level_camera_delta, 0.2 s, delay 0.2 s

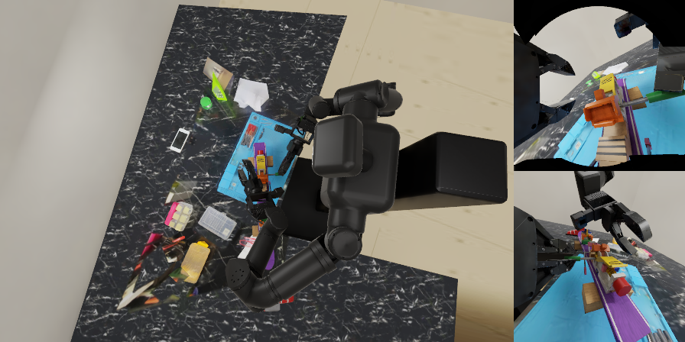R 114 1170 222, -44 44 -78, -3 86 50, 14. L -64 1114 241, -38 42 83, -31 79 -54, 65. Camera 1259, 0 98 19, 100 0 0

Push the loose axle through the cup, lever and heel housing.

R494498498499500500493 L500500500500500500501
